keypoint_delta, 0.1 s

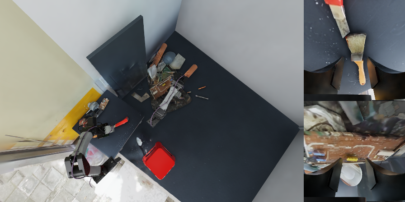R 205 1396 526, -18 98 12, -71 -5 -70, 56. L -408 1156 40, 33 94 6, 22 -2 -97, 55. Camera 1524, 0 96 26, 100 0 0

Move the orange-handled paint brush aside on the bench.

R488484510484495519473490517 L500500500502500496500500504
